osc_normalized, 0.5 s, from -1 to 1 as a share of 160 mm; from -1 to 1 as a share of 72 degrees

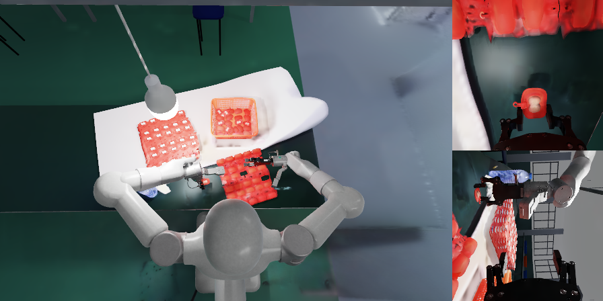R 389 -97 197, -5 100 -1, -1 1 100, 70. L 316 152 50, -1 -9 -100, -96 -26 3, 35. Camera 59 35 1272, 35 -2 -94, -1 -100 2

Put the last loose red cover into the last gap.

[0.000, 0.000, 0.000, 0.000, 0.000, 0.000, -1.00, 0.213, -0.472, 0.469, -0.623, -0.057, -0.102, 0.19]
